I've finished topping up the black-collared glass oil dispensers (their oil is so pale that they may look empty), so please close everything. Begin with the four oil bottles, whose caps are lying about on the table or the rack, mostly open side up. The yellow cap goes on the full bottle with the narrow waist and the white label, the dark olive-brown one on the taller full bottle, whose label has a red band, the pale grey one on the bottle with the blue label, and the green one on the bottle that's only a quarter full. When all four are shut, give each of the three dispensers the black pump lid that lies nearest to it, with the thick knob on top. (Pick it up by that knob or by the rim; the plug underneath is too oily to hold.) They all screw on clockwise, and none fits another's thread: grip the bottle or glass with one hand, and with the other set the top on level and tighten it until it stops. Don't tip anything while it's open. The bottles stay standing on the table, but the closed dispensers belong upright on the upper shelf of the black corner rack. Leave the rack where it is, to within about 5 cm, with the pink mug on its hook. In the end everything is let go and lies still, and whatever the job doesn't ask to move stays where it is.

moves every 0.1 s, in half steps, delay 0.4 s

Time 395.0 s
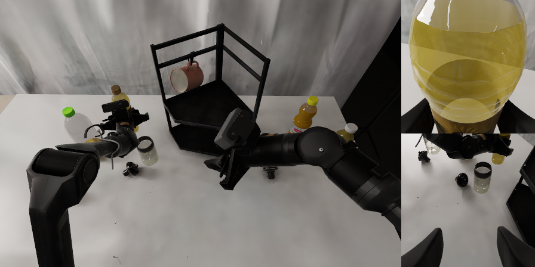C552 R503611322430563535543499590052 L425655401473535590596501529058

L500504498
L500504498
L500504498
L500504498
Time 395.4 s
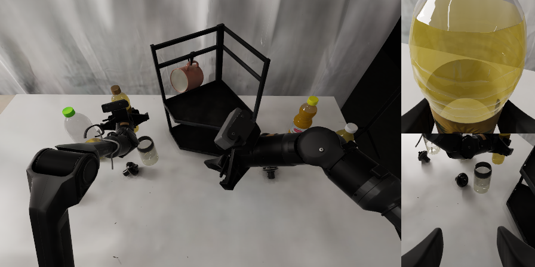C552 R503611322430563535543499590052 L424655401473535590596500529058

L500504498
L500502500
L500498502
L500498504500500500530
L500500502500500500530
L500500502500500500524
L504504502498502498505
L506506502
L506508500
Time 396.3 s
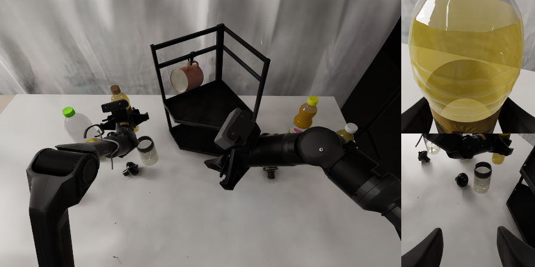C552 R503611322430563535543499590052 L424654401473535590596500529072

L506508500
L508494490
L511480477
L514462461498500502500
